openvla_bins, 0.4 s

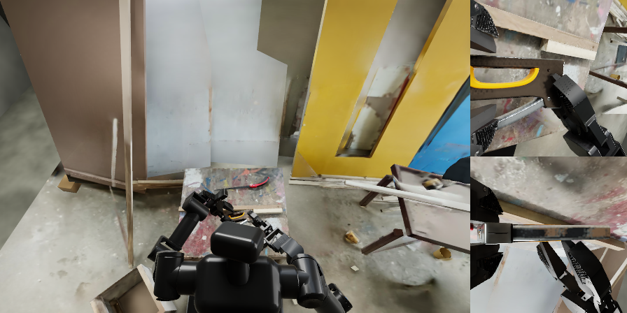R 85 340 1387, -60 -38 70, -23 -76 -61, 22. L -6 350 1393, 71 51 47, 7 63 -78, 66. Camera 1441, 1 -55 -83

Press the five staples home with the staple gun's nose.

137 126 131 111 124 135 0 102 109 115 132 128 127 204
